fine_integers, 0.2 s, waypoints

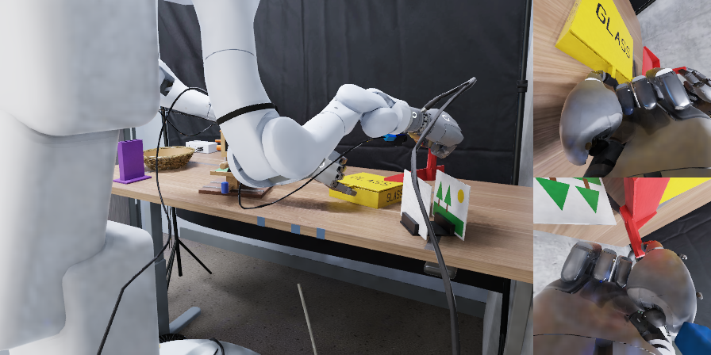R 532 -481 182, 72 18 -67, -28 96 -5, 17, tips -44 -153 233, -41 -177 233, -20 -146 137, 1 -147 132, 19 -153 122. L 509 -269 41, 78 -34 -52, -34 -93 9, 19, tips -32 156 230, -33 187 233, -8 146 136, 12 148 131, 31 154 121. Camera -554 -615 336, 85 48 -23, 50 -87 1
53211,-48127,18197,-3490,22846,900,1693,-4416,-15302,23268,-4147,-17718,23334,-2031,-14574,13701,57,-14677,13221,1946,-15341,12187,50879,-26895,4123,25091,-3799,13815,1934,-3246,15560,23039,-3310,18651,23287,-787,14618,13646,1247,14778,13058,3105,15351,12069

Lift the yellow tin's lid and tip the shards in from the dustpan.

53195,-48157,18190,-3492,22843,900,0,-4438,-15248,23290,-4116,-17633,23303,-2031,-14573,13702,55,-14681,13216,1946,-15342,12186,50950,-26848,4131,25117,-3762,13852,0,-3254,15538,23050,-3293,18597,23271,-793,14629,13634,1244,14784,13051,3105,15351,12069
